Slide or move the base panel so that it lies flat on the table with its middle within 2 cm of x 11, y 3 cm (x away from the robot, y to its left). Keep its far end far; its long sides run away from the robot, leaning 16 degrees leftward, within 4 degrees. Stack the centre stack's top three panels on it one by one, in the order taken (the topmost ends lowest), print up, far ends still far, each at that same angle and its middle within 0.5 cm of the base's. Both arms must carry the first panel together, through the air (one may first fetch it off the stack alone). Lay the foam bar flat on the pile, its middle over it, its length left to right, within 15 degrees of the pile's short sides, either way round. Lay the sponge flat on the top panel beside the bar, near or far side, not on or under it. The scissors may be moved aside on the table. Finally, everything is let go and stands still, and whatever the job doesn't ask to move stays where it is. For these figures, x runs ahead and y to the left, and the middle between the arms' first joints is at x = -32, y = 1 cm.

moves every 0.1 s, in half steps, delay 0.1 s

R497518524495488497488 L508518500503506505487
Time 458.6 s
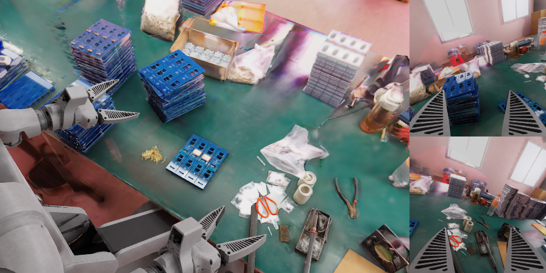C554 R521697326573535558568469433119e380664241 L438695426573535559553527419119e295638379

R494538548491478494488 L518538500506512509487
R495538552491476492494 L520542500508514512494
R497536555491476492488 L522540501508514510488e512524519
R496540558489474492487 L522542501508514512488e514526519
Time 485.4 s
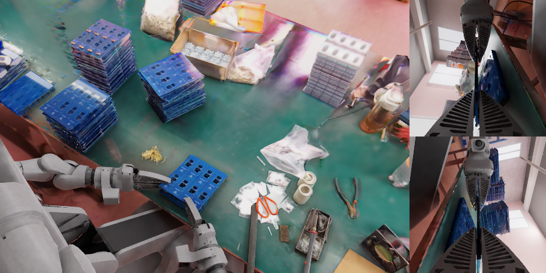C554 R481758371466513593511402517008e470693251 L466760386599511499489598482010e325689368

L469494502502500500519
L445490501
R502498500500498502493 L433476500
R504496503500496502493 L435464497
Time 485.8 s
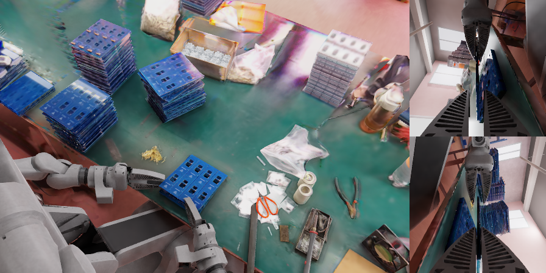C554 R481758371465513593511402517008e470693252 L457757388599512500488598484028e320685367

R504496503500494502493 L449466491
L477458503496498507495
R504498503 L502442521499494516495
R502500502 L510432520500492518500
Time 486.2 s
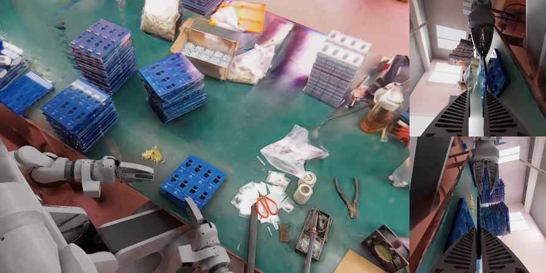C554 R482758371463513592511402518008e472693254 L452749391598518502483597484024e312678364

L505458507498496510500
R500502500 L503458513498494508493e477474491
R498502500 L507446526501492515493e474468488
R500504502 L510434533502492519500
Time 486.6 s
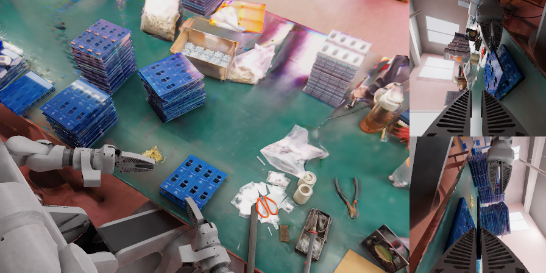C554 R482758371463512592511402518008e472693254 L454739395596527507474595483016e307672360

R500502500500500500523 L510434533500490518493
R500500500500500498523 L511434535500490518493
R500498500500500500518 L511434535502490519500
R502498500500500500526 L513438544503490517500
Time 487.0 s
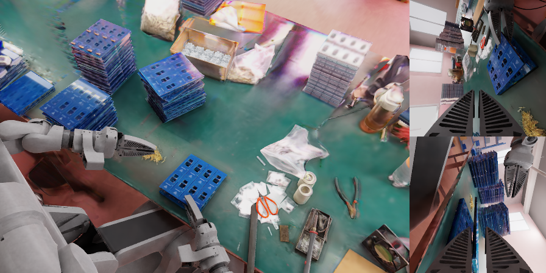C554 R481758371463512592511402518029e472693255 L456727402590542514461590481009e305670358

R502496500500500500524 L514442552501490516500
R502496498500500500513 L515442556502490519500
R499494494 L516448561503492515491
R494496491 L517454567502494511491e529522569
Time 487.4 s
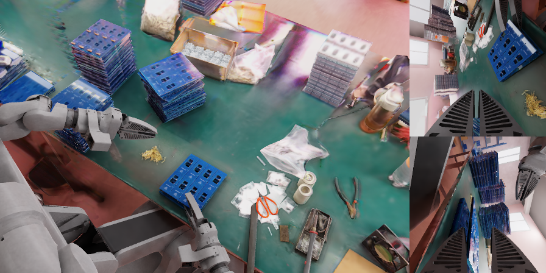C554 R481758371462512592511402518052e472693254 L457718413582553520451584478000e308673364

R492498488 L516460571502494511500e531520578
R493498486 L516466573504494509500
R495498487 L518472573505496507500
R495500487 L515478575503496507500
